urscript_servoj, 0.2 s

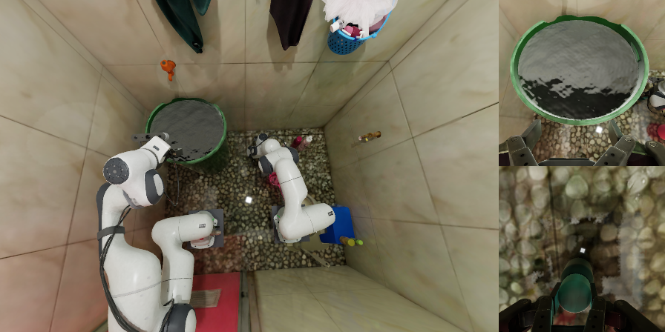R joints 16 87 -3 -77 14 163 6, 576 -150 78, 0 1 -100, -7 -100 -1, 40. L joints 5 -64 7 -162 3 126 7, 351 340 812, 48 1 -88, 3 -100 0, 87. Camera 69 -5 1544, 25 -3 -97, -6 -100 2
servoj([0.2770, 1.5267, -0.0551, -1.3449, 0.2516, 2.8530, 0.0983]) # right
rq_move(139) # right
servoj([0.0863, -1.1168, 0.1186, -2.8239, 0.0478, 2.1952, 0.1153]) # left
rq_move(1) # left

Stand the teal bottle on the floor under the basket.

servoj([0.2831, 1.5273, -0.0587, -1.3445, 0.2510, 2.8534, 0.1026]) # right
rq_move(255) # right
